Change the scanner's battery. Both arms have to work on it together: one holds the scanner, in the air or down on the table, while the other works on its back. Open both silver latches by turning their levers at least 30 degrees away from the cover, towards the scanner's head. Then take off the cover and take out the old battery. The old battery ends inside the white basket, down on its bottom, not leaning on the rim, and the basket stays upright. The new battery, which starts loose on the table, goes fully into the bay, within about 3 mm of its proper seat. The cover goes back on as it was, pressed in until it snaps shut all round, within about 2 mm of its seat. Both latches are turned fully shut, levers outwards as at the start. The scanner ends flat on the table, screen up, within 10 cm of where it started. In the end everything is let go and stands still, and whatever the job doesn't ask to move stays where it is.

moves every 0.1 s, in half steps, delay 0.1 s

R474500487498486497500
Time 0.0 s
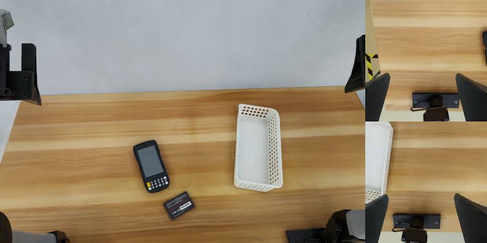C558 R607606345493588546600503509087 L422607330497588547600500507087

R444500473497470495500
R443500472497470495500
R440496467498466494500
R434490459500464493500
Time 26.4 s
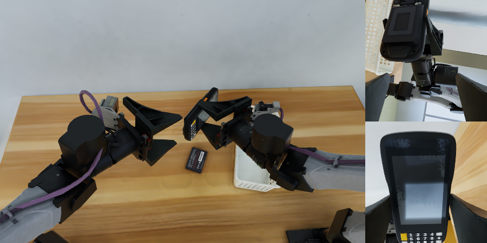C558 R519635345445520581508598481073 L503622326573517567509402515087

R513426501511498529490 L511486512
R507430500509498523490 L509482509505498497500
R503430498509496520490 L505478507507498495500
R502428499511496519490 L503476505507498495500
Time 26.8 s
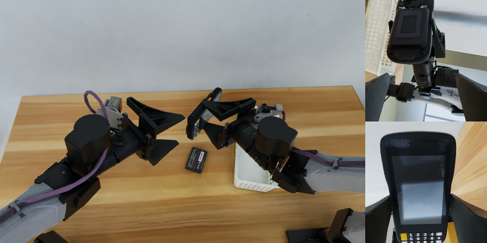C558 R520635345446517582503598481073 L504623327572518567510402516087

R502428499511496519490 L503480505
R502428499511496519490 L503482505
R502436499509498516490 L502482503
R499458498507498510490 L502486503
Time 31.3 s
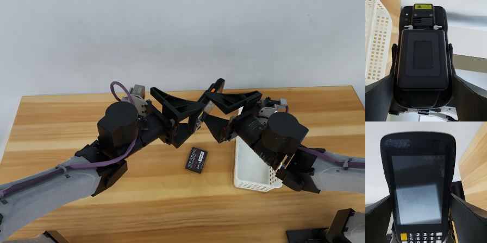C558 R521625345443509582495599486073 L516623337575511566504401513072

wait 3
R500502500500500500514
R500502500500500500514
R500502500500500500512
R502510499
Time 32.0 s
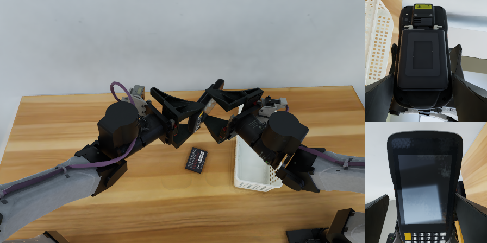C558 R520624346443508582494599486086 L516624337574512566504401514072

R502510499
R502510499
R518508477
R534506454
R547506435
R550508428 L495502503
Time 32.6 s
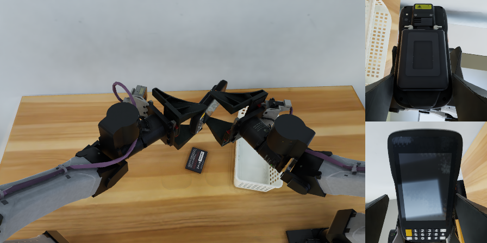C558 R523623342442507581494599487086 L518623335576511564503401513072

R535512453 L487504489490492514490
R521528478497504495500 L484502470483492524490
R508556494491504487500 L486472453488494528490
R505564497490504485500 L495428452501498522490
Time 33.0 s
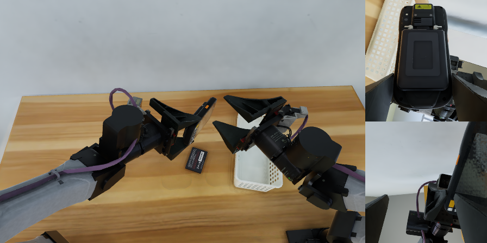C558 R528616335442501581488599491086 L513635332569535563519407531072

R504558495490502485500 L503408456507500520490
R504558495490502485500 L502412462508500521490
R504540482485496476500 L502426464510500525490
R504512468481488467500 L501434467511500526490
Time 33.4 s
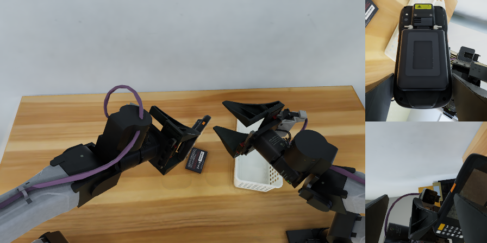C558 R529623334443509581495599486086 L511633321560554559538416539072

R502464457486482470495 L500438468515502528490
R490408458493476483495 L499436471517502527490
R486410453492472481495 L499440474521502527490
R487428450488470476500 L500444476522504528490
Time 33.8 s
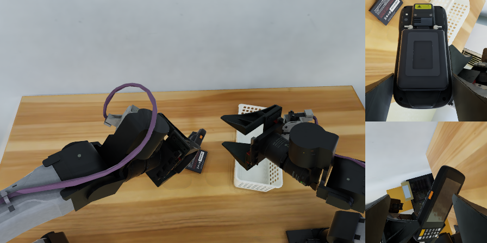C558 R531627328444536574521593471081 L509632313548567556557427539072

R486434449487468478500 L497452475525504531490
R486434449487468478500 L495458476526504533490
R483442448483468476495 L497462478530506535490
R483448448481468474495 L495466479531506537490
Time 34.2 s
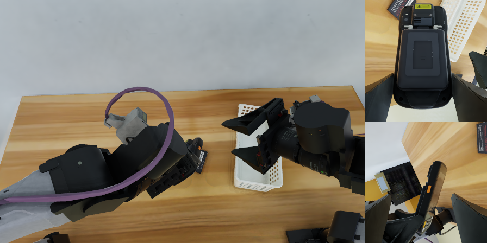C558 R533621320444556561542583463079 L507629305537572559573438530072

R478458452481468477495 L496466481534506535490
R475468454479468478500 L494466482537506535490
R468490459478470476500 L493472483540508533490
R462506461475470476500 L494480485542508532490
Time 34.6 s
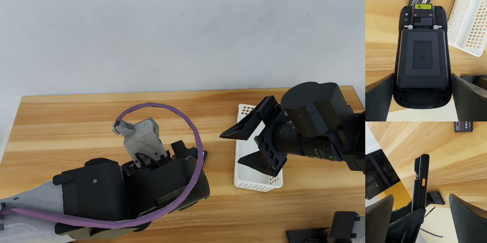C558 R532619313450574544562566458073 L505630297526572564588454516072

R453526465473470475500 L494498485542508529490
R447540467473472475500 L492512486544508528490
R445548468471472476500 L489536488543508526490
R446550469472474478500 L482558488542508529490
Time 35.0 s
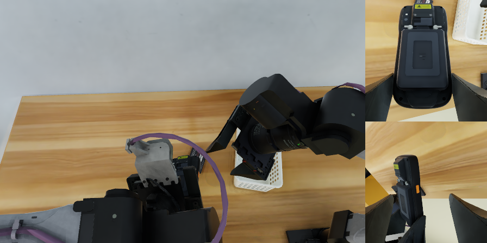C558 R527625308460587528576549457073 L506631292523565572594466501072

R458530478479480488500 L486546498537504521490
R459526477479482488500 L492542499538506515490
R458528476478482486500 L493544497541508513490
R456530480479482488500 L490544497538508515490
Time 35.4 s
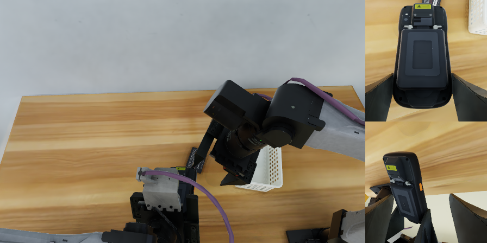C558 R520636305473596510586529459073 L503643287521557579597480489072

R458540478477482485500 L490550497539510514490
R455538478476482483500 L494550495541512510490
R456532480478484486500 L492544496541512510490
R459536480477486489500 L492542499541514510490
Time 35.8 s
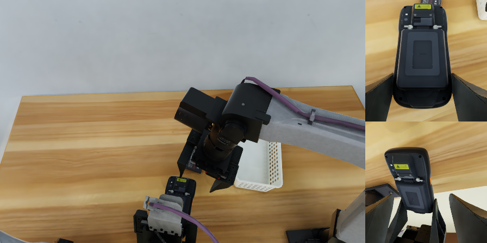C558 R515645302485599498592513462073 L502655283523549584597490479072

R463532482479488491500 L496532501538514505490
R464530484480490492500 L494528502538514505490
R470522485484490494500 L493516505533510506490
R478518486490492500500 L497510510528506502490
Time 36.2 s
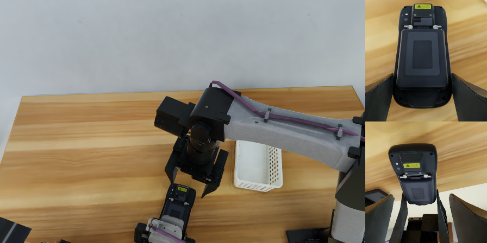C558 R511652301493599489594502465073 L502664281527542587596496472072

R482516488492494503500 L501504512523504498490
R486516490493496505500 L501502512522504499490
R489522491494496502500 L496500512521504502490
R495526489493496497500 L497500510520504501490
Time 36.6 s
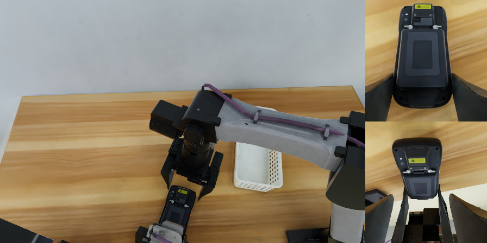C558 R509654300494599486594501467073 L502669281529538588595498470072

R499530488493496497500 L495498511520504501490
R497532490493496497500 L497498510520504501490
R499528488493496497500 L498498511520502501490
R497522490493496497500 L498494511520502501490
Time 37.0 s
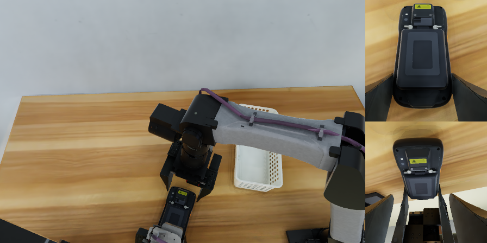C558 R508657299495599486595500467073 L502671280529538588595499469072

R500516490493496497500 L498488511519502499490
R500514490493498497500 L500484510519504499490
R499512491493498500500 L500482510519504499490
R499512491493498500500 L498484511517504500490
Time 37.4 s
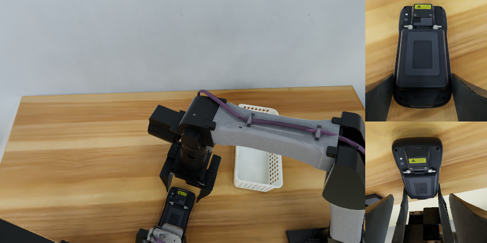C558 R508658299495599485595500468073 L502672280529537588595499470072

R500510493494498499500 L498484511517504500490
R499508496 L498484511516502501490
L500486507513502501490
L503490505509502499490
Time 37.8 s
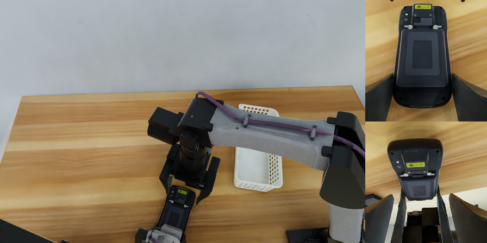C558 R508660298496598483595498468073 L501671281530533590595500469072

L501494502
hold
hold
hold
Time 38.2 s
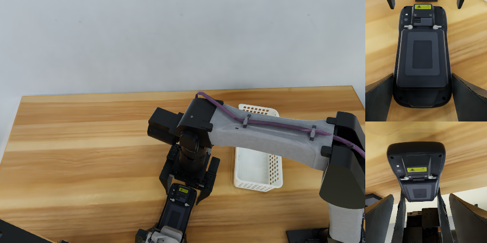C558 R508660298496598482595498468073 L502670282531530590595500468072

hold
L498512501
L500522500
R497518500500498500500 L497528500500500500490
R495532496 L496526501
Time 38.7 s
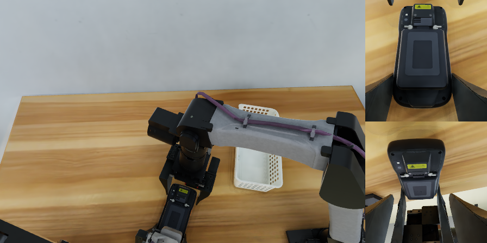C558 R508660298495598482595499468073 L502672282531530590595500468072

R497534495 L498520501
R500530493499496498494 L500514500
R498524497500498500494 L500512500498500497490
R498520497 L497512500
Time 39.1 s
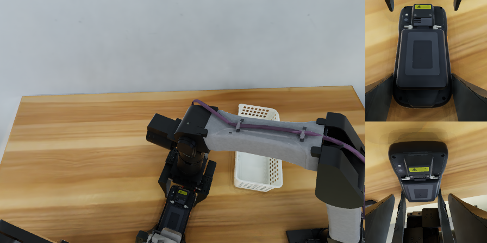C558 R507665298495598482595499469069 L501675282531530590595500468072

R499520496 L497510500
R500512497 L497508500
R502512499 L499508498497498500490
R500514500 L499510498
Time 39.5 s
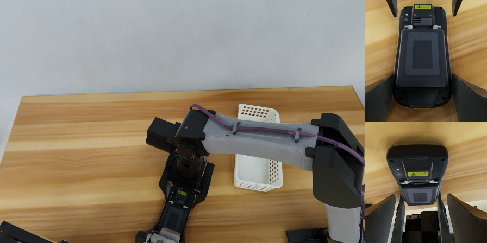C558 R507668298495598482595499470068 L501676282531530590595500468072

R500516500499498498500 L502512496
R503514500 L500512497496500501490
R500508500 L502512496493500500490
L498512497492498503490
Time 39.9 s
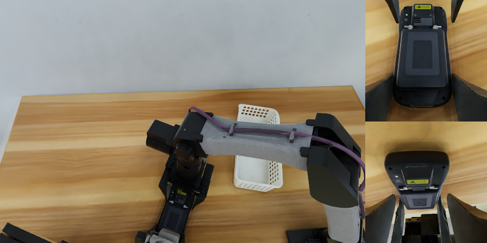C558 R507671298496598482595498470068 L501676282531528591595499468072

L498512497492498503490
L499512496492498503490
L499512496492498503490
L499512496491498501490
L498512494491500501490
L498512494492500503490
L498512494492500503490
L497510495492500503490
L498510494492500503490
L498510494492500503490
L498508497
L498508497
L497508495
L497508495
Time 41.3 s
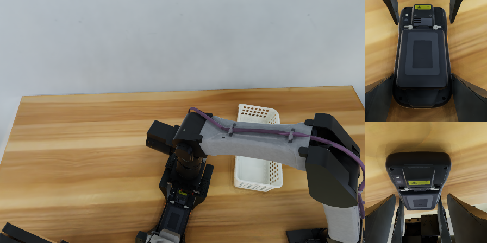C558 R507671297497598482596498471068 L502676282532528591595499467072

L497508495
L498508497
L498508497
L498508497
L498508497
L498508497
L498508497
L498508497
L498508497
L498508497
L498508497
L498508497
R501506504500500503500 L498508497
R500510507498502504500 L498508497
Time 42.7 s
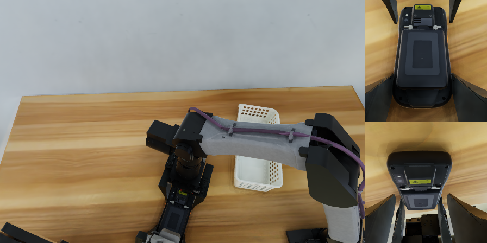C558 R507671298496598482596498471068 L502676282531528591595499467072

R503512508 L496508498
R511516502 L498508497
R513522501 L496508498
R516522498 L498508497
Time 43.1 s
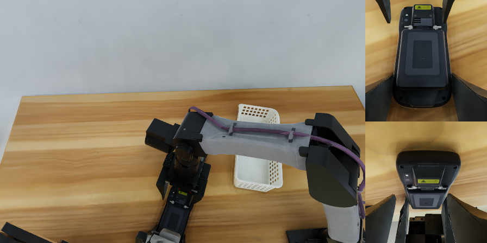C558 R504671298492598482596502471068 L502676282531528591595499467072

R518522497 L498508497
R520518498 L498508497
R520518498 L496508498
R520516498 L496508498
R520516498 L498508497
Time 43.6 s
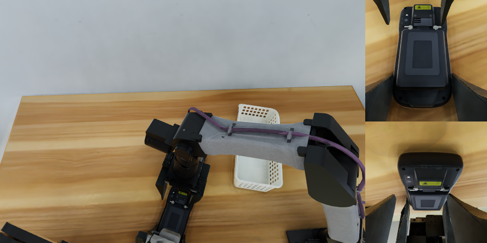C558 R504671298492598482596503471068 L502676282531528591595499467072

R514512500 L498508497
R507506500 L498508497
R503502500 L496508498
L498508497
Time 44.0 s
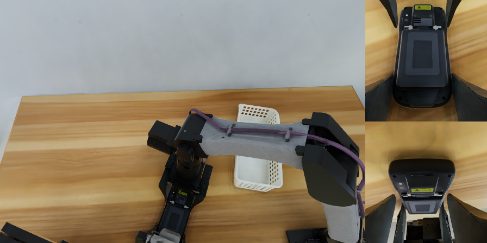C558 R506673298494598481595500470068 L502676282531528591595499467072

L496508498
L498508497
L498508497
R503502500500500503488 L496508498
R503504500500500503488 L496508498
R503502500500500500494 L496508498
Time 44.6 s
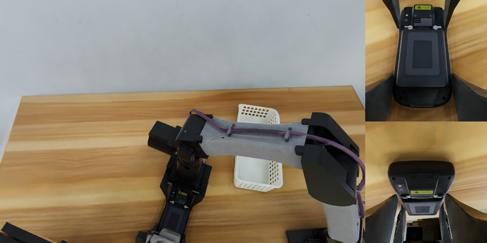C558 R507674298494598481595500470059 L502676282531528591595499467072

R500500500 L498508497
R501500502 L496508498
R503502500 L498508497
L496508498
L496508498
L496508498
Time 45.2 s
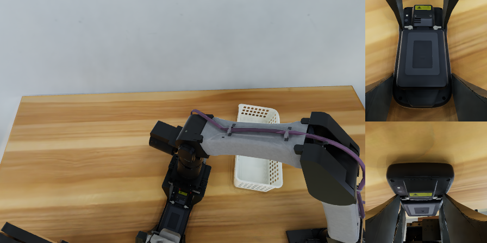C558 R507675298493598480595500470056 L502676282531528591595499467072

L498508497
R501500502502500499483 L498508497
R502500503503500498483 L498508497
R502500503503500498488 L498508497
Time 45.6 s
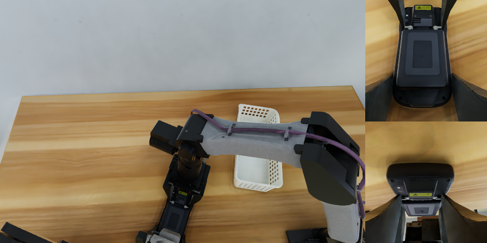C558 R507675298493598479595500470052 L502676282531528591595499467072

R502500503503500498489 L496508498
R501500502503500498489 L496508498
R501498504503504500490 L496508498
R501496504503508500490 L498506497
R502496503502512499490 L498506497
R503496505502514499490 L498508497
R503498505502518499490 L496508498
R503496505502522499490 L496508498
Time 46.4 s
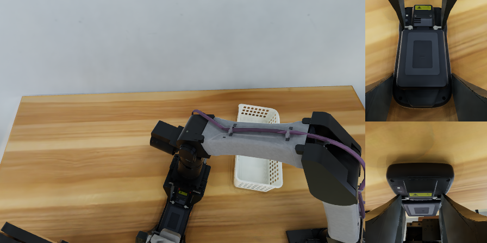C558 R507675298493598480595501469052 L502676282531528591594500467072

R505498507500524497490 L496508498
R505498507499526496490 L496508498
R505498507499526496490 L496508498
R503498505498528497490 L496508498
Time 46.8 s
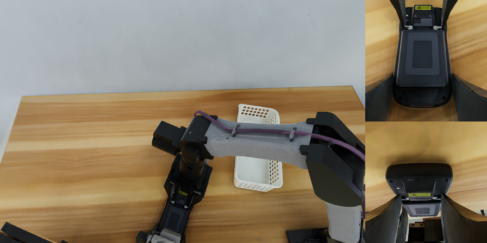C558 R507674298491598481594502465052 L502676282532528591594500467072

R503498505498524497490 L496508498
R502498503498520497490 L496508498
R502496503499516498490 L496508498
R501496502500512500490 L496508498
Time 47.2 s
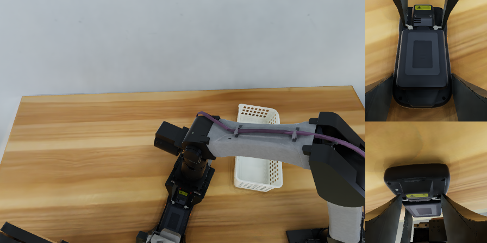C558 R508675299491598482591500458051 L502676282532529590594499467072

R500496503500510500490 L496506498
R500496503 L496506498
R498496504 L496508498
R497496502 L496508498
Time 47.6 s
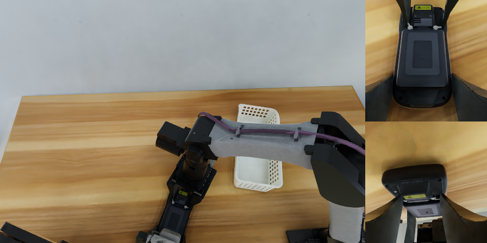C558 R508675299491598481588499453048 L502676282532529590594499467072

R496496501 L496506498
R497496502 L496508498
R497496502 L496508498
R497496502 L496506498
R497496502 L496506498
R497496502 L496508498
R497496502 L496506498
R497496502501494502490 L496506498
R495496503501490502490 L496506498
R495496503501488502490 L496506498
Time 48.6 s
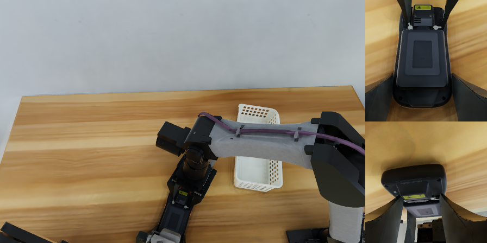C558 R508675299492598481588499453047 L502676282532529590594499467072

R493496505502484503490 L496508498
R493496505502480503490 L496506498
R493496505501478502490 L496506498
R492496506500478503505 L496508498
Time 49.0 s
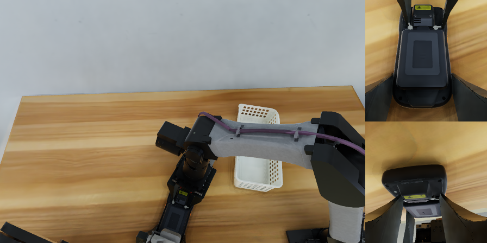C558 R508675299492598482590500456047 L502676282532529590594500467072

R490496507500478503500 L496508498
R489496505498482501507 L496508498
R491496504497486502500 L496508498
R491496504496490501500 L496508498
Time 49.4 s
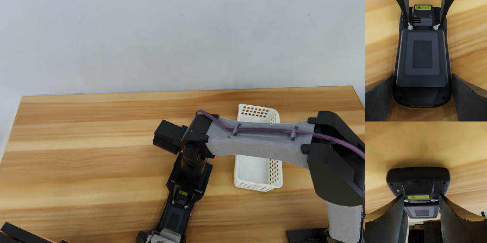C558 R508675300492598483594502465046 L502676282532529590594500467072

R491498501496492501514 L496506498
R491500501494496499500 L496508498
R497506495493498497494 L496506498
R497508495492500496487 L496506498
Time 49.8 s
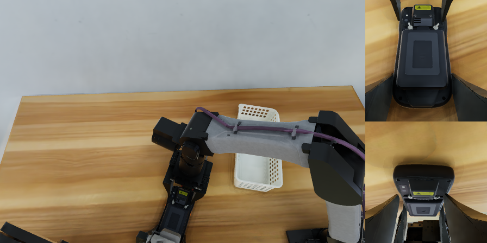C558 R507673301491598484595504471055 L502676282532529590594499467072

R499508496492502496492 L496508498
R499506496493502497500 L496508498
R498502494 L494506499
R497498495 L494506499
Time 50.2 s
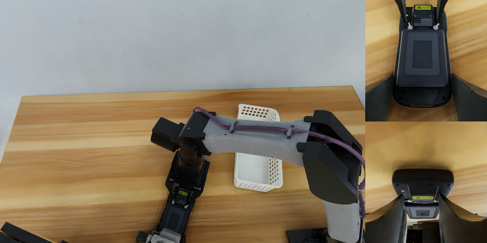C558 R507674301493598483596502470045 L502676282532529590594499467072

R497498495 L496508498
R499500496 L496508498
L496506498
L496506498
